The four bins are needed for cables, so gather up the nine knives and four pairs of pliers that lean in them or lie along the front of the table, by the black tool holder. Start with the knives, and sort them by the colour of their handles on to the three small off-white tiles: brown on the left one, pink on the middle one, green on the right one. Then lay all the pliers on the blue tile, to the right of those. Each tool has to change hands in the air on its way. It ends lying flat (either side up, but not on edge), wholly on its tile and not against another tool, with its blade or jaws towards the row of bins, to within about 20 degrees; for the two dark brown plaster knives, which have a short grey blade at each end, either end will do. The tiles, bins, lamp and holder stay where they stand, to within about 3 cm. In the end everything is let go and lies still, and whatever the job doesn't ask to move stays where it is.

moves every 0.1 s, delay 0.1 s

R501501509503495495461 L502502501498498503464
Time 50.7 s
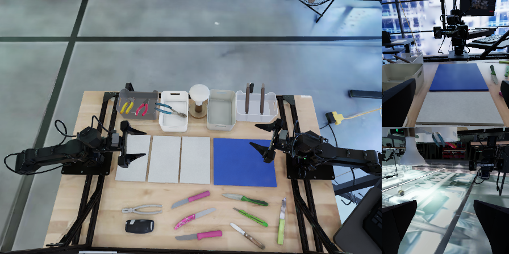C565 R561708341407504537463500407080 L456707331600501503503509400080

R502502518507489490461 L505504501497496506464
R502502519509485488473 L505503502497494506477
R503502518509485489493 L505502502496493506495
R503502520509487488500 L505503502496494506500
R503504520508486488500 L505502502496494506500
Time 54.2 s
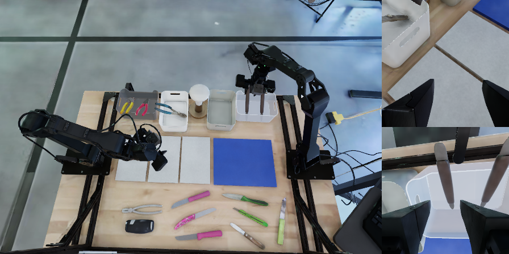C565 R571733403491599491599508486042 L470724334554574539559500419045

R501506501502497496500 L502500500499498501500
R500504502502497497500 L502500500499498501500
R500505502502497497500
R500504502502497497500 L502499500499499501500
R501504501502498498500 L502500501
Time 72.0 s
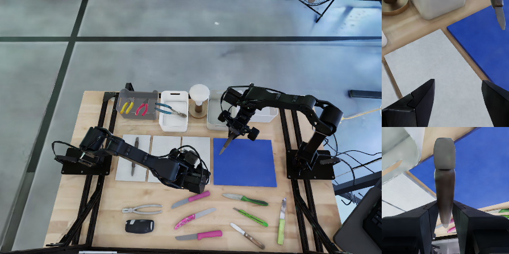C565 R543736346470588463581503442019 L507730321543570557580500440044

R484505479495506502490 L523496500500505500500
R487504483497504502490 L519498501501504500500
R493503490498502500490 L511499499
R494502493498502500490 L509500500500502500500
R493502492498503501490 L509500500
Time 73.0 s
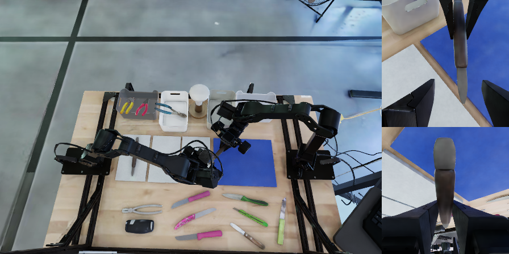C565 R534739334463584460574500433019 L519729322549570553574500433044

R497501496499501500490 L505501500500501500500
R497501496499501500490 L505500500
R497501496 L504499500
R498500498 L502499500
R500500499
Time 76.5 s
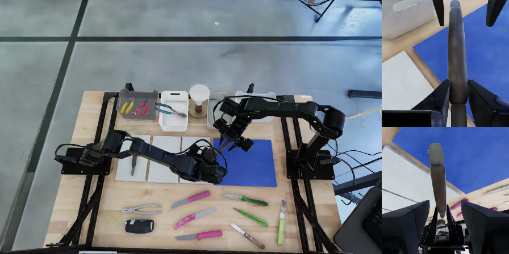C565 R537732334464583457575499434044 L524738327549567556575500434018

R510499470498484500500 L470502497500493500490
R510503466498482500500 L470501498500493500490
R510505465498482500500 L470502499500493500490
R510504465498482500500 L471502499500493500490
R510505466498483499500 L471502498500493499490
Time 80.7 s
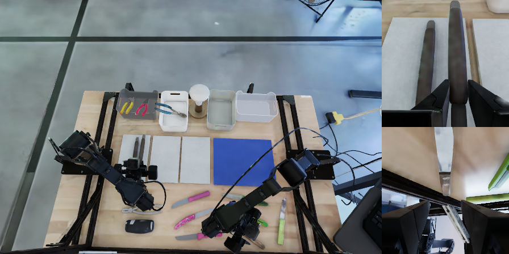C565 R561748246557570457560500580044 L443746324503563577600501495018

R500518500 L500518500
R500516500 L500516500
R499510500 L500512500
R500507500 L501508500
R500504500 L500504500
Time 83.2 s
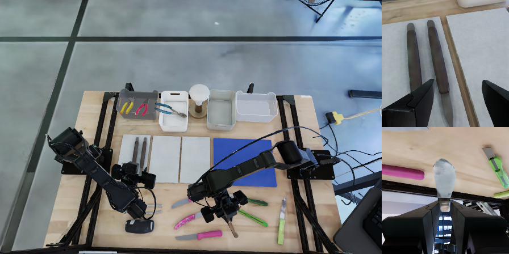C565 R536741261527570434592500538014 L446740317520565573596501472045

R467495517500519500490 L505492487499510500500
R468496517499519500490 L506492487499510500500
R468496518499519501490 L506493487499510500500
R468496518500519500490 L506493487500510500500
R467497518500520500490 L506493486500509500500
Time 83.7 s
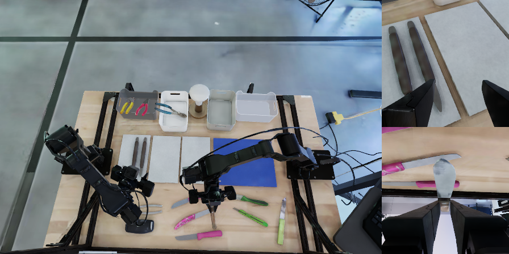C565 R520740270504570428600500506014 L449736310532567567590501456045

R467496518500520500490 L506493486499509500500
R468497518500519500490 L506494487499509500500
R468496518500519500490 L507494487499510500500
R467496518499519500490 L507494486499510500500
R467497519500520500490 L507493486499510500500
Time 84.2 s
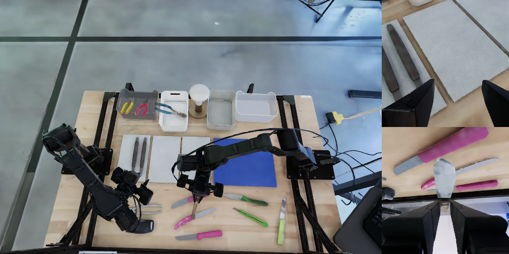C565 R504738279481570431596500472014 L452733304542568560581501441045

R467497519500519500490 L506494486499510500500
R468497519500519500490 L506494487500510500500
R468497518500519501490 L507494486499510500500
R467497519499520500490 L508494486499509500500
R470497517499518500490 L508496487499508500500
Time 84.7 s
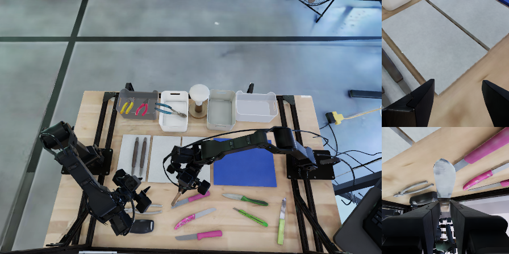C565 R488738289459570442582500442014 L455731297552569551570501428045

R475497515500515500490 L506497489499507500500
R480498512500512500490 L505497491499506500500
R489498506500507500490 L503498495500504500500
R491498505500506500490 L503500497500503500500
R490498506500506500490 L503501498500503500500
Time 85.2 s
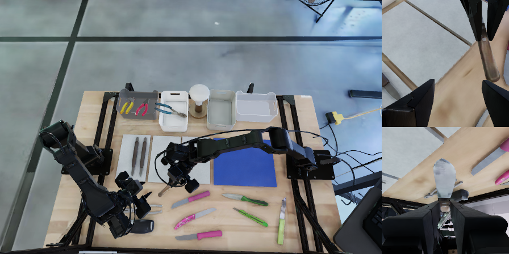C565 R478737295448570452568499426014 L457729293556570544562501421045

R489498506500506500490 L504500497
R491498504500505501490 L503500498500502500500
R493499504500504501490 L503500498
R495500503500503500490 L502500499500502500500
R495500503500503500490 L502500499
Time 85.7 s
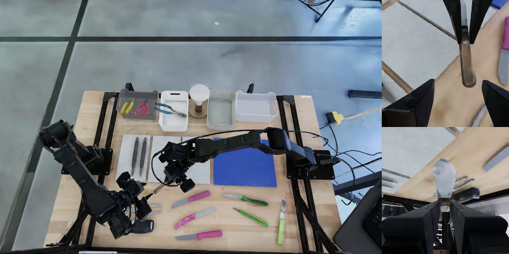C565 R474737297444570456561500421014 L458730291558570542559500419045

R495498502500503500490 L501501499
R495499503500503500490 L501500499500501500500
R495499503500503500490 L501501499
R498499501
hold
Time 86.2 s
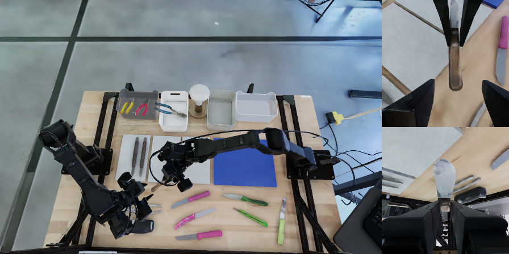C565 R472737299442571459557500418014 L459730291559570541557500418045

hold
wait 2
L507507505
L514516511500500499500
L515518512501499498500
L512516510
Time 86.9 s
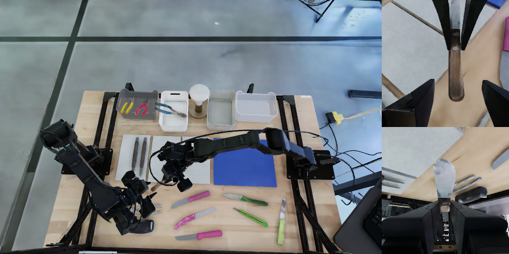C565 R472737299442571459557500418014 L462734293559570541557500418045

L509510506
L506507505
L503503501
L501502501
L500501501500500500460
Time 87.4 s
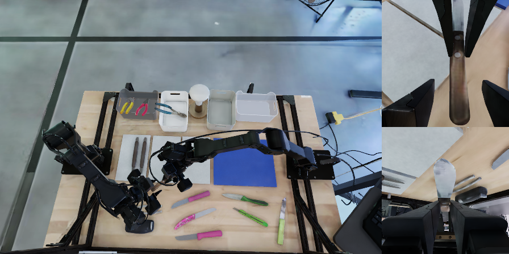C565 R472737299442571459557500418014 L466738296560569542558499418045

L500500500500500500460
L500500500500500500468
L500500500500500500485
L500500500500500500485
L500500499500500500485
R500500499500500500528
R499499500500500500528
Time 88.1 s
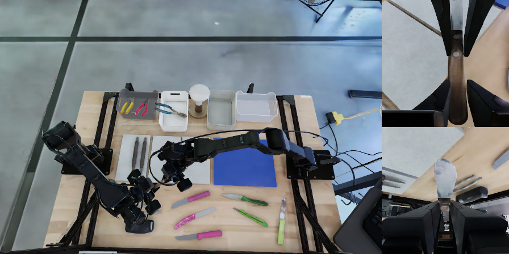C565 R472737299442571460557500418016 L466738296560569542558499418016

R500500500500500500522
hold
hold
hold
hold
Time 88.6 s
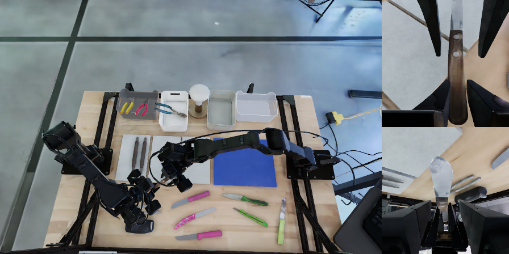C565 R472737298442571459557500418040 L466738296559569542558500418016

R508492506
R515483511
R520482508500500500508 L489501505500494500490
R521486501500501500508 L477502510500487501490
R520498487500502500505 L471503514499484501490
R517505478500504500500 L472503516499484501490
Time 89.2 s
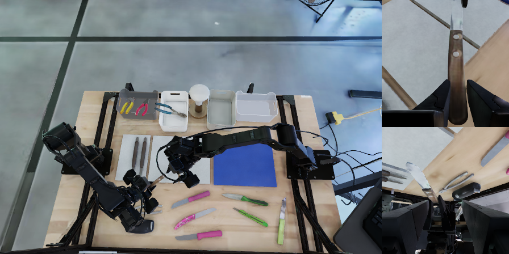C565 R480730300441570460556500417047 L460738299554569548567500425016

R516510473500504499500 L473504516500484501490
R515509474499504500500 L473503517500484501490
R515510474499504500500 L473503517499484500490
R515511474500504500500 L474504517499484500490
R514511474500504500500 L474505517500484501490
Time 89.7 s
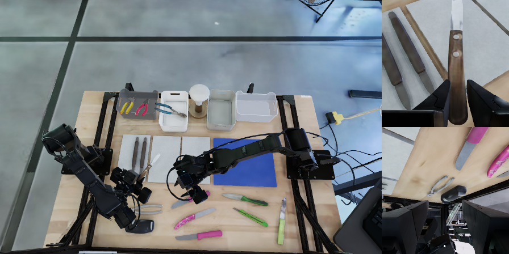C565 R487734287439570463551499414047 L447739307539569561585500447016

R514512473500504500500 L474504517499484501490
R513513474500504500500 L473505518499484501490
R513513474500504500500 L473505517499484501490
R507507485 L484503510500490500490
R507508488500503500500 L487503509500491500490
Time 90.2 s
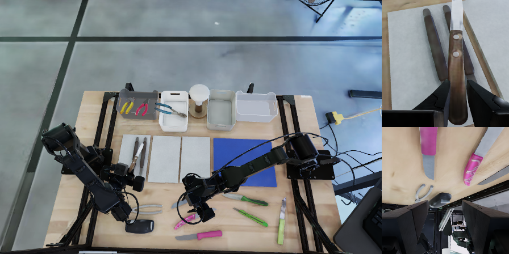C565 R494740274437571468545500411047 L435741315520570569596500472016

R507509487500503500500 L486504510500491500490
R509510484 L484504511500490501490
R504506491500501499500 L490502506500494501490
R503506495500502499500 L492503505500495500490
R502507495 L493505505500495500490
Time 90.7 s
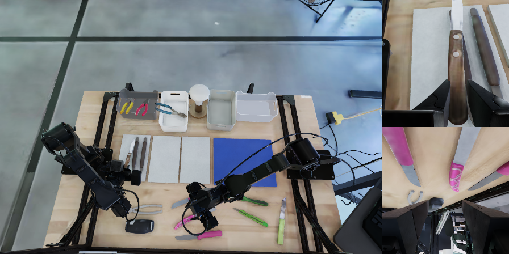C565 R497744269436571470543500410047 L429743319511570571599500485016

R503508494 L493505505500495500490
R503507495500501500500 L494503504500496500490
R502505497 L495503503500496500490
R502505498 L496503503500497500490
R502504497500501500500 L496502503500497500490
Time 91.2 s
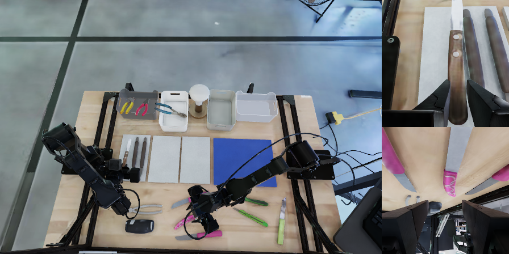C565 R498746266436571471541500409047 L426744321506569572600500492016

R501504497 L496502503
R501504497 L496502503499497500490
R501503498 L497502502
R501502499
hold
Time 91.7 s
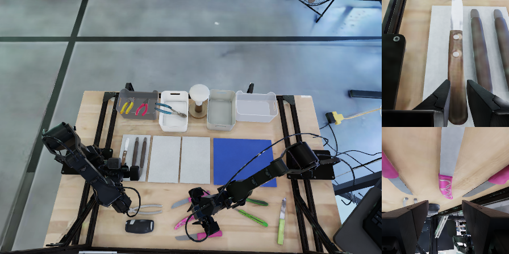C565 R499748265435571471540500409047 L425745322503570571600500496016

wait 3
R500509501 L500508500
R500516500 L501516499
R500517500 L500518499
R500516500 L500516500
R500511500 L500511500
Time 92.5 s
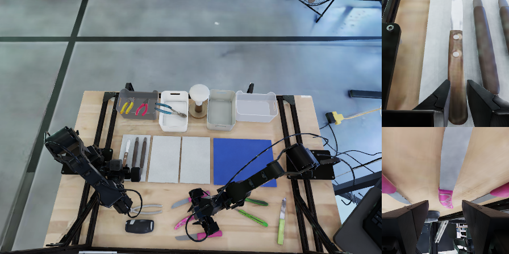C565 R499753265435571471540500408047 L424751322503570571600500496016

R500508500 L501508500
R499504500 L500504500
R500502500 L500502500
R500500500500500500460 L500501500501500500514
R500501500501500500460 L500500501501499501509
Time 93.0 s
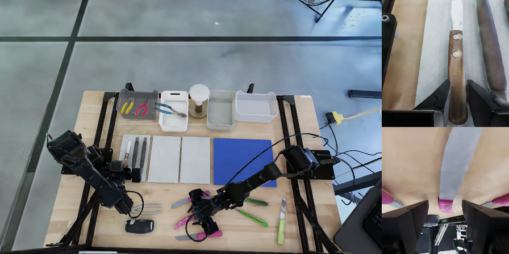C565 R499756265435571471540500408041 L424754322503570571600500496016

R500501500501500500465 L500500500500500500507
R500500500500500500482
R500500500500500500482
R500500500500500500482
R500485501500499500490 L502482499500501500525
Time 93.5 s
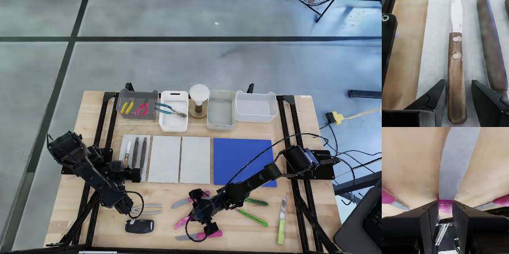C565 R499756265435571472540500408019 L424754322503570572600500496025

R501468501 L504465498500502500525
R497469511501495500490 L514467493501506500515
R493478520501492499490 L523477489502509499500
R492488526502491499490 L529483486502511499500
R491489527501491499490 L531485486502511499500
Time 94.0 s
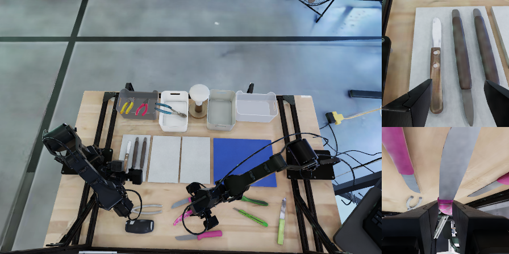C565 R497746270438572468546500411019 L431742318510569572599499487049

R491491527501491499490 L531487486502511499500
R491490527501491499490 L531488485502511499500
R491491527502491499490 L531489485502511499500
R490491527502491499490 L532489485502511499500
R490493528502491499490 L532490485502511499500
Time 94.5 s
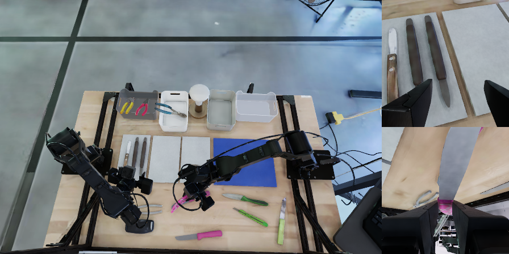C565 R493742284446574461559501419019 L446736311524567570595499468049

R491494528501491499490 L533490485502510499500
R491494527501490499490 L532490486502511499500
R491493527501491499490 L532491486502511499500
R494495517501495500490 L520495491502506500500
R495497515501495499490 L518496493501505500500
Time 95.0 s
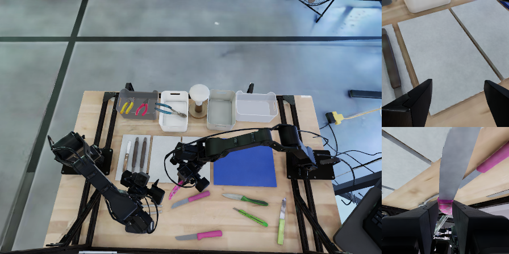C565 R489739298453576454570501429019 L461732304537565567588499452049

R495497515501494499490 L519496493501506499500
R495496517501494499490 L520495492501507499500
R496497510 L512497495501504500500
R497498507500497500490 L510499497501503500500
R497497508 L511500498501503500500
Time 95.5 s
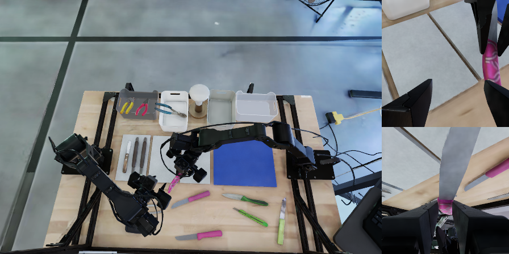C565 R486738304458577452576500434019 L469731301543564564583500444049

R497498509500497500490 L510500499501503500500
R498499507 L509500498500503500500
R498498505501498500490 L507500498
R498498505 L507499498500502499500
R498498504500498500490 L506500499
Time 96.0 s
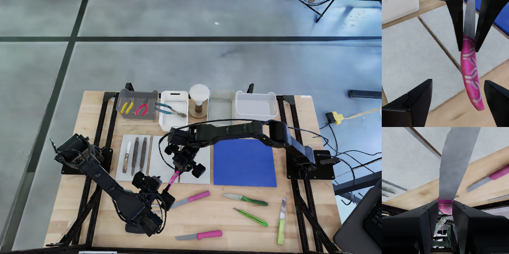C565 R485737308460577451578500437019 L473731300546563562580500441049

R498499505 L505500499501501499500
R498498505 L505500500501502500500
R499499503500499500490 L505499500
L502500500
hold
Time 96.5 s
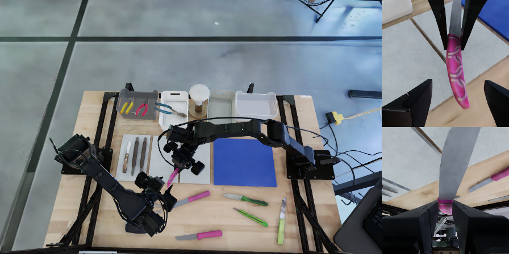C565 R485737310461577450579500438019 L476731299548563561579500438049

hold
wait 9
L506506507500500501500
L511513515499501502500
L512515517
L510514513499501502500
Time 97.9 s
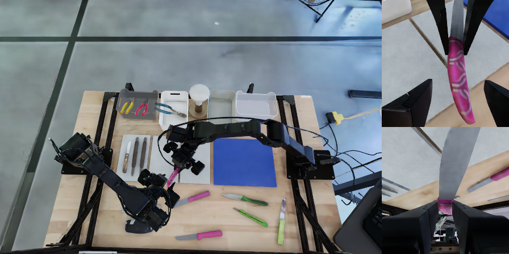C565 R485737310461577450579500439019 L478734303548564561578501438049

L507509509
L505506506
L502502503
L501501501
L500501500500500500460
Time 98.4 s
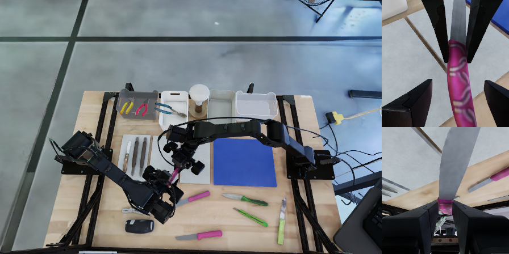C565 R485737310461577450579500439019 L481738306547565560578501438049

L500500500500500500460
L500500500500500500464
L500500499500500500480
L500500500500500500480
L500500500500500500480
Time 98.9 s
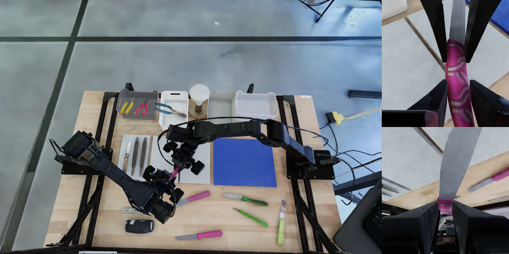C565 R484737310461577450579501439019 L481738306547565560578501438021

R500500500500500500528
R500500499500499500528
R500499499500499500523
R500499501500500500505
hold
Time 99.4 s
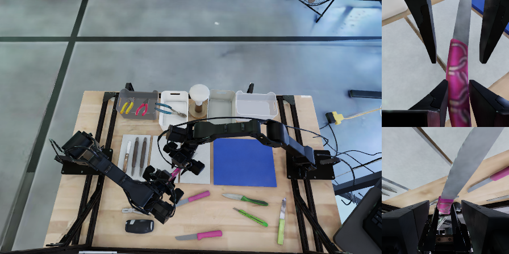C565 R485737309462577450580500439045 L481738307547565560578501438020

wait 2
R505490507
R510481514
R515479512500503501500 L492501502499495500490
R517484505500505501500 L484502504498490501490
R519498491499509501500 L481503507498488501490
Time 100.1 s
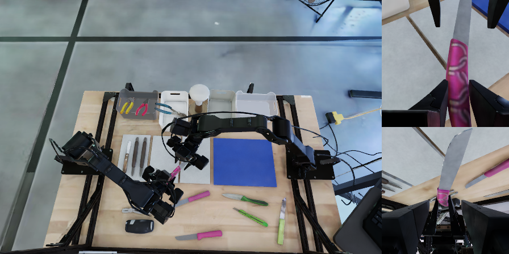C565 R489730313460577450578500438045 L479738307544565562581500441020

R520507483498512501500 L482504509498488501490
R520512478498513502500 L482504510498488501490
R519513478498513502500 L482503510498487500490
R518514478499514502500 L482504511499487500490
R518514478499514502500 L483505511498487500490
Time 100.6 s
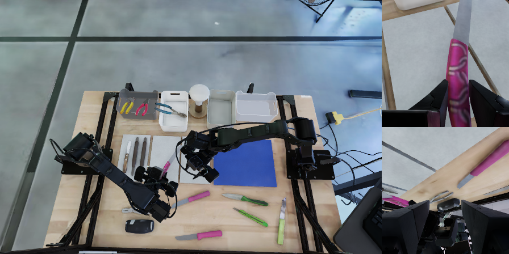C565 R499734304449575458564501423045 L470739311530567568592500460020

R518514480498513502500 L483505511498487501490
R517515479498513502500 L483505511498487501490
R510510487499508501500 L489504507499493501490
R508509490499507501500 L491504505499494500490
R509509490499508501500 L491504505499493500490
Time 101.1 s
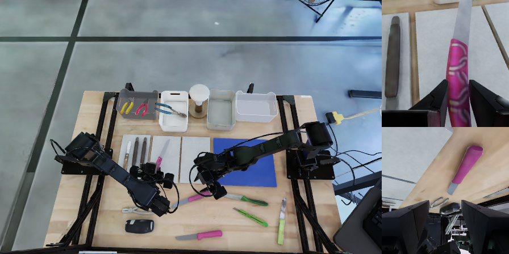C565 R507740295440573467548501412045 L463742316516569571598500478020

R511511487499508501500 L490505506499492500490
R506506494499505501500 L494503505499495500490
R504505496499504501500 L496503503500496501490
R503506496499505501500 L496504502500496500490
R503508495500505500500 L496505502499496500490
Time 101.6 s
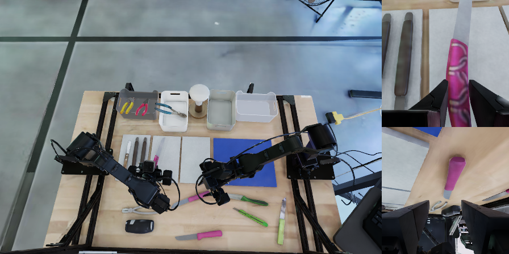C565 R510744290436572473540500408045 L460743318509569572599500488020

R503506496500503500500 L497504502499497500490
R502505498500503500500 L498503502
R502504498 L498502502500498500490
R502505498499502500500 L498502502
R501504498499503501500 L498502501500497500490
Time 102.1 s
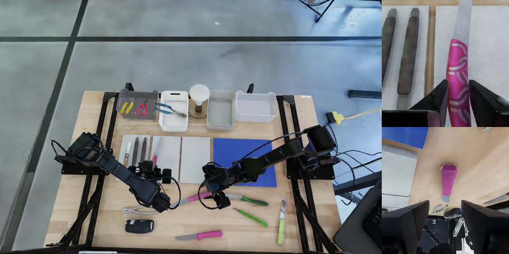C565 R512747289434571476535500406045 L458745319505570571600500492020

R502504498500503501500 L498502501
R501503499
hold
hold
hold
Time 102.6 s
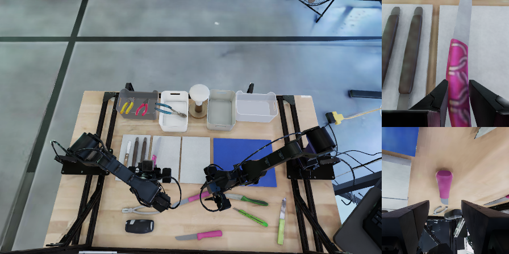C565 R512748288433571477533500405045 L458745320504570572600500495020

hold
R499507500 L500508501500499500490
R499515500 L500516501500498500490
R500518500 L500519500
R501517501 L500516500499499500490
R500511501 L500511500
R500508500 L500508500
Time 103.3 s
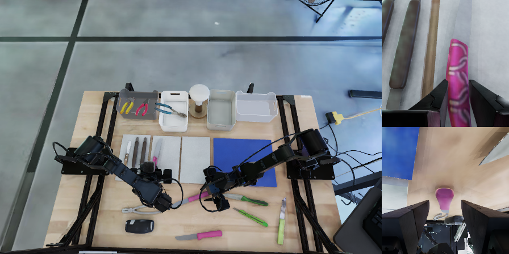C565 R512755288433571477532500405045 L458752320502570571600500497020

R501505500 L500505500
R501503500 L499503500
R500501501500500500460 L499501500500500500514
R501502501500500499460 L500500500501500500509
R501501500500500499468 L499501500501500501507
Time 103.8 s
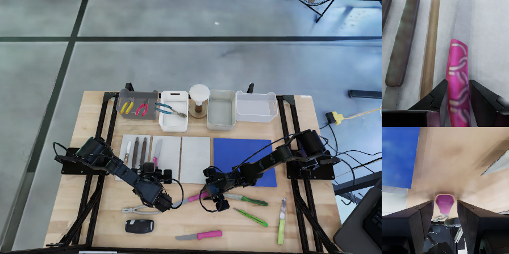C565 R512756288433570477532500405027 L458754320502570571600500497024

R500501500500500500480 L500500500
R501501500500500500480
R501502500500500499480
R501496501 L501485499499502500518
R501489501 L503470498499504500518
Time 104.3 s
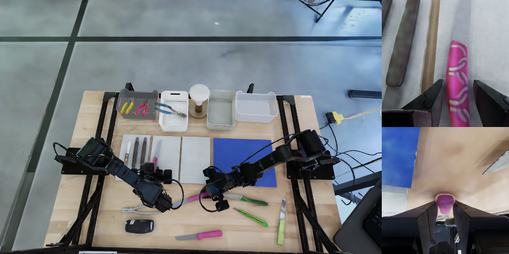C565 R512756288433571477532500405021 L458753320502570571600500497032

R501490500 L503473499500503500512
R500488500 L510482494500510500500
R500485500 L518486489500517500500
R501485500500503500490 L523486485500521500500
R503488499500505500490 L524488485500520500500
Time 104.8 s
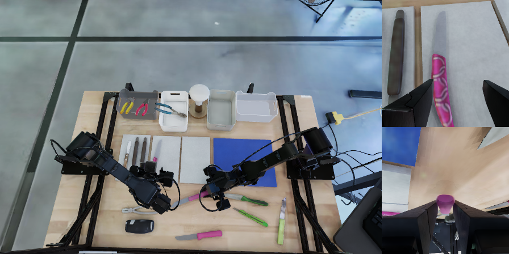C565 R512750288434571478532500405021 L463743317514571569598501479046

R505490498500507500490 L525489485500520500500
R507491497499507500490 L525489485500520500500
R508492497499507500490 L525490485500520500500
R509494496500507500490 L525490484500520500500
R509494497500507500490 L525491484500520500500
